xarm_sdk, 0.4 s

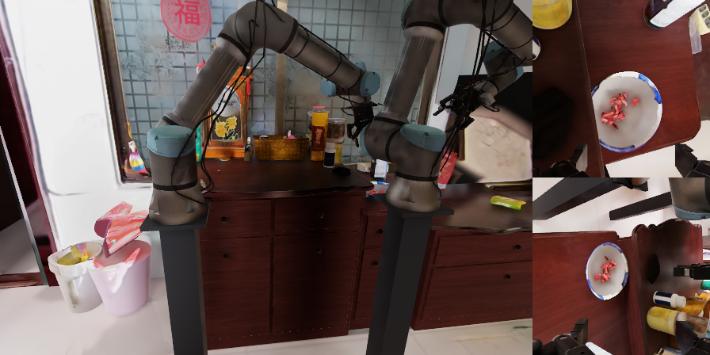R 322 -667 324, 15 73 -67, 15 65 74, 88. L 336 -369 242, -5 -28 -96, -15 -95 29, 87. Camera -715 199 445, 95 -13 -30, -13 -99 1
right.set_servo_cartesian([322.4, -666.7, 323.9, 132.1, -0.4, 167.8])
right.set_gripper_position(850)
left.set_servo_cartesian([335.9, -369.1, 242.0, 163.4, 0.1, -9.0])
left.set_gripper_position(847)

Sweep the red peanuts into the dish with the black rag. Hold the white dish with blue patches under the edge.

finish()
